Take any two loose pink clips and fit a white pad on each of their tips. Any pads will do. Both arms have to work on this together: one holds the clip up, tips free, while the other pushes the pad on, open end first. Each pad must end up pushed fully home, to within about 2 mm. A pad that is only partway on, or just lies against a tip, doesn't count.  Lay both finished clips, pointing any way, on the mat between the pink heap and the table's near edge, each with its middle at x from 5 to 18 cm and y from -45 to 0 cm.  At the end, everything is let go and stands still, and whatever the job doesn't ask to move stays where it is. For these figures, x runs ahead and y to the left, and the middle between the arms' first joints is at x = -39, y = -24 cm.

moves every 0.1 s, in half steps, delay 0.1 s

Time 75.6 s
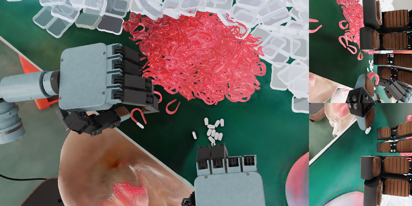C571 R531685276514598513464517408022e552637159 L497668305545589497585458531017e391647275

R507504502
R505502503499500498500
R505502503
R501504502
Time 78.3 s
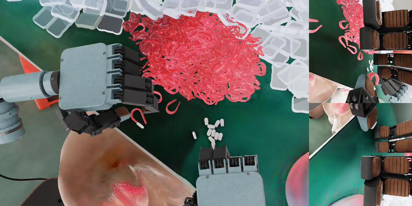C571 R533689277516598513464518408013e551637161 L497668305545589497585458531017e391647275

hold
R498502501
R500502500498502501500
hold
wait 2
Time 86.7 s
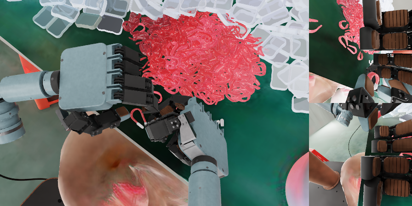C571 R502673297414551492464429439007e541636185 L497668305545589497585458531017e391647275

hold
hold
R501500502
R501498504
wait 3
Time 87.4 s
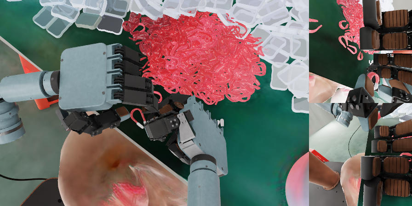C571 R501672298414550492464429439007e541635186 L497668305545589497585458531017e391647275

hold
R500500503
R500500503499502498500
hold
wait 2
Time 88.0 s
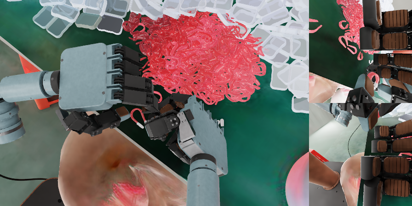C571 R502672298414551493463429440007e541635186 L497668305545589497585458531017e391647275

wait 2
R500500503
R498498504
R497498503
hold
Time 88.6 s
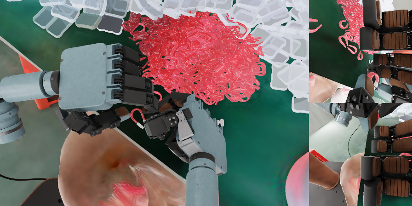C571 R501672299414551493463429440007e541635186 L497667304545589497585458531017e391647275

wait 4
R500500503
R500498503
R500498503
R500498503
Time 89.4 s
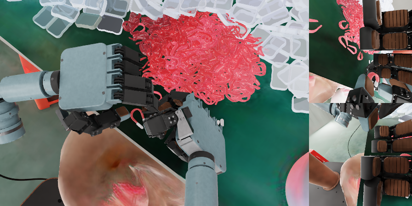C571 R501672299414551493463429440007e540635187 L497668305545589497585458531017e391647275

hold
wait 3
R503498500500500500515
R506494498500500500515
R505496496500500500506
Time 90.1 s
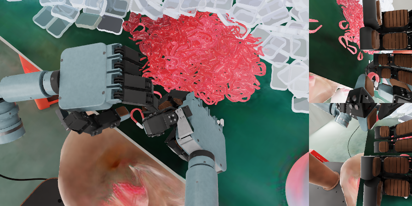C571 R501671299414551492463429440015e541635187 L497668305545589497585458531017e391647275

hold
hold
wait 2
R509508485e506506482
R525524454e518516449
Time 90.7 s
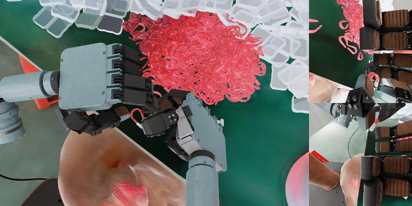C571 R501671299414551493463429439018e541635186 L497668305545589497585458531017e391647275

R529526448e519516444
R517516473e510508471
R503504495
hold
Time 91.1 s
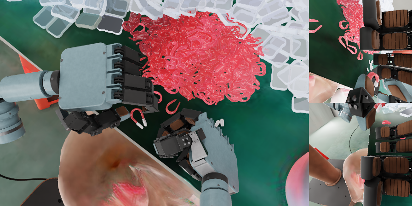C571 R506675291414551493463429440018e544637178 L497668305545589497585458531017e391647274

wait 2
L503508500498494504500e501500489
L510526502493484513500e505496465
L514544504485472523500e509488441
L506558508480464529500e512482429
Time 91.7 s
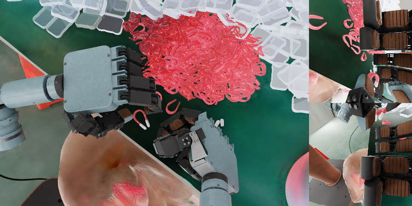C571 R506675291414551493463429440018e544637179 L498672305538592497585466540017e391646270

L492564509480464532500e512478429
L484556508482470528500e510478443
L485536504487480519500e507484464
L493514501495492507500e503492485
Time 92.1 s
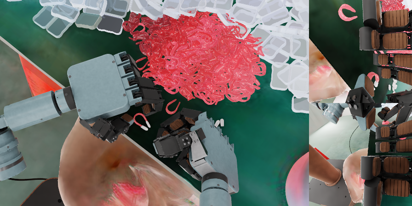C571 R506675291414551493463429440018e544637179 L497684308519598492577490563017e393642257

hold
hold
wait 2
L500502500
L499504498
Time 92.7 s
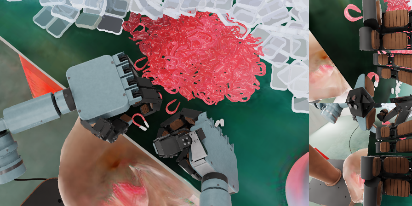C571 R506675291414551493463429440018e544637179 L496685308518598491576492565017e394641255

L500504500
L500506500e482514512
L500504500e480518514
L500506497
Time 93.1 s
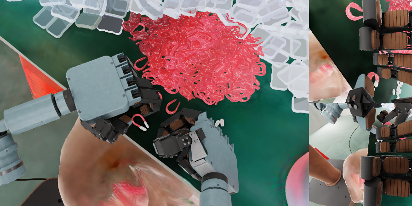C571 R506675291414551493463429440018e544637179 L496686308518598491575492565017e392643256

L500506500
L500504500
L500504500
L500506500e487510513
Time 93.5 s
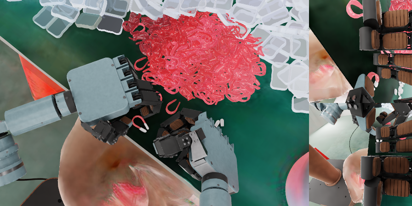C571 R506675291414551493463429440018e544637179 L496687307517598491576492565017e391643257

L500504500e486512514
L499504498
hold
hold
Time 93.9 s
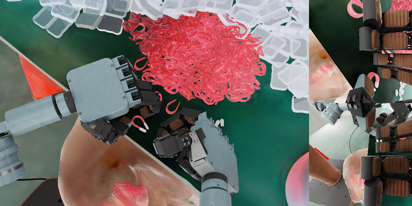C571 R506675291414551493463429440018e544637179 L496688308518598491576492565017e390645259

hold
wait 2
L502500499500502500515
L502498499500502500515
L500476500501500502506
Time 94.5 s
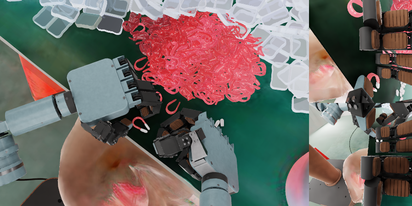C571 R506675291414551493463429440018e544637179 L496688307517598491576492565024e389645259

L499456498
L499470498e480510501
L500494500e488508507
hold
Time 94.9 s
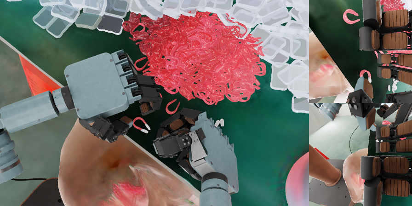C571 R506675291414551493463429440018e544637179 L496682307517598492576493565027e387646258

hold
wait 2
L495496504498498501500e497500497
L484490515498492504500e499496483
L467488529499484506500e499490467
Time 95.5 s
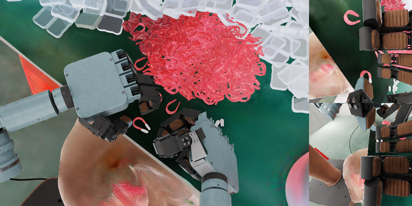C571 R506675291414551493463429440018e544637179 L495682308516598491575494566027e386646257

L446490544500478510500e499484454
L428496554500472516500e500480449
L410504563501468520500e500478449
L405508557499468521500e499478454
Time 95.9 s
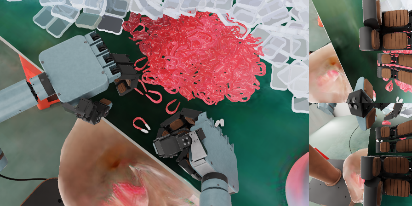C571 R506675291414551493463429440018e544637179 L482680318508599494563500578027e386643249

L413510545500474518500e499480464
L446506526500484510500e501488479
L479504509501494504500e499496493
hold
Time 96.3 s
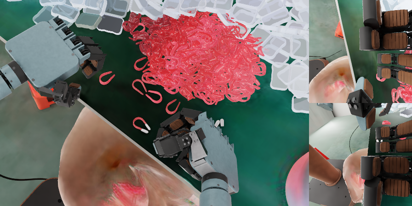C571 R506675291414551493463429440018e544637179 L468681326498600494549506587027e386640242

hold
hold
hold
L501502502500500500540
L501504502500500500540
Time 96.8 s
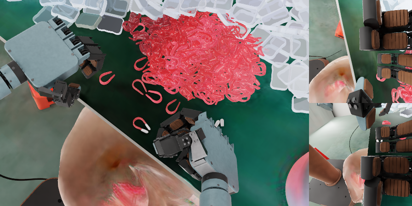C571 R506675291414551493463429440018e544637179 L468681326498600494549506587038e386640242

L500502500500500500534e476518512
L500500500500500500520e476518512
L500500500501500502509
hold
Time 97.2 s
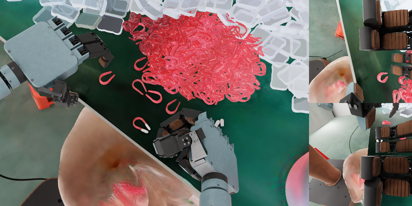C571 R506675291414551493463429440018e544637179 L467682327498600494548506587083e383642243

hold
hold
hold
hold
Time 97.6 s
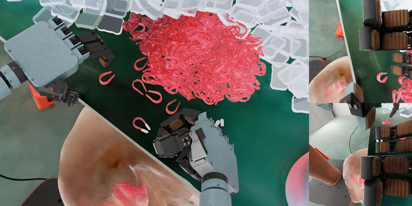C571 R506675291414551493463429440018e544637179 L467682327498600494548506587083e383641243

hold
L500502500
L500504500
L500504500e479518515
L500504500e473522517
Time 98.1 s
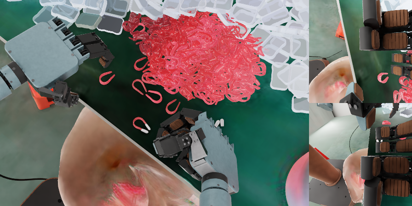C571 R506675291414551493463429440018e544637179 L467682327498600494548506588083e383642243

L502504499
L502506499
L500506500
L500504500e486512511
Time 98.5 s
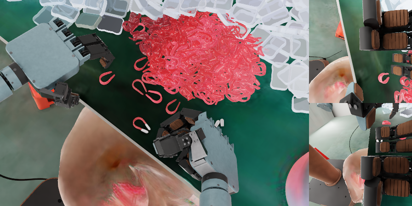C571 R506675291414551493463429440018e544637179 L467683327498600495548506587083e380644245

L500506500e483512511
L502504499
L500504500
L500504500
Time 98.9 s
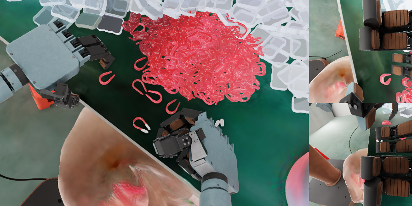C571 R506675291414551493463429440018e544637179 L467684327498600494548506587083e379645246

L500504500
L500506500
L500506500e492506506
L500504500e491508508
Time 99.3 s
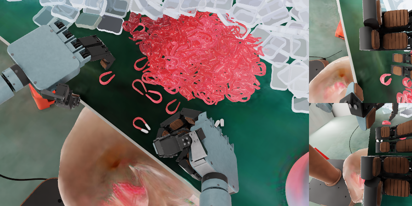C571 R506675291414551493463429440018e544637179 L467685327498600494548506587083e380645246

L502502499
L500504500
L500506500
L500506500
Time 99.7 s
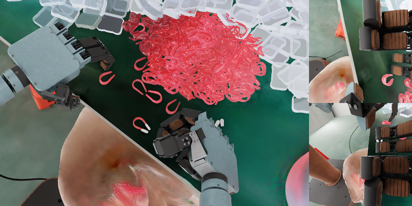C571 R506675291414551493463429440018e544637179 L467686327498600494548506587083e379645247

L500506500
L500504500
L500504500e492506506
L500506500e492506506
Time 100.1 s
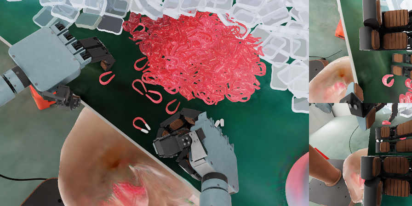C571 R506675291414551493463429440018e544637179 L468686327498600495548506587083e379645247

L500504497
L500500500
hold
hold
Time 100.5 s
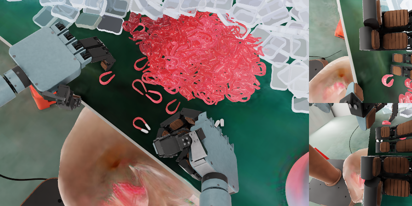C571 R506675291414551493463429440018e544637179 L468686327499600495548505587083e379645247

hold
L504500492
L507500487
L505500491
L505500491
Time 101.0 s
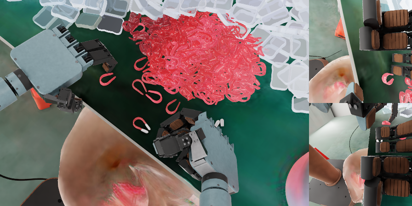C571 R506675291414551493463429440018e544637179 L469686325498600495548505587083e380644246

L507500487
L505500491e497500500
L504502492e494502502
L506502488
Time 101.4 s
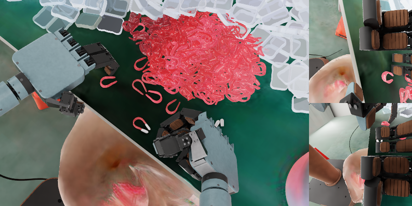C571 R506675291414551493463429440018e544637179 L470686324498600495548506588084e381643244

L506500488
L502502490
L501502492
L501500492500502500500
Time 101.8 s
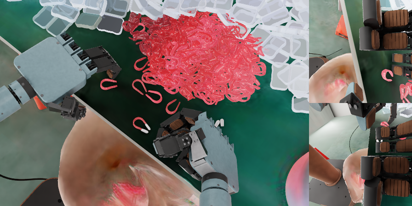C571 R506675291414551493463429440018e544637179 L470686321498600495548506587084e381642243

L502500493
L501502494
L501500494
L502500493
